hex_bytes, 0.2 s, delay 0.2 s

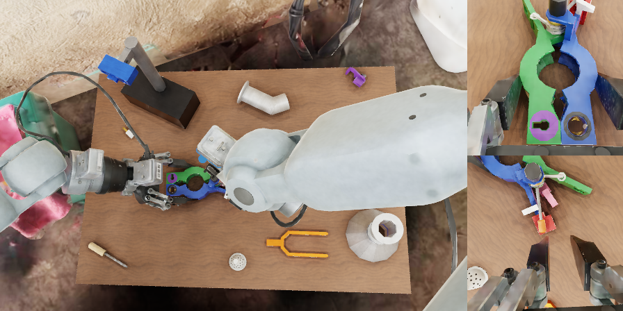R -62 804 155, -14 98 11, 61 -1 79, 22. L -175 854 176, 77 64 3, 4 0 -100, 63. Camera 967, -11 96 26, 99 11 0

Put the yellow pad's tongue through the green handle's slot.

77E92F7E57A08099BDB4B80080080080080080083F
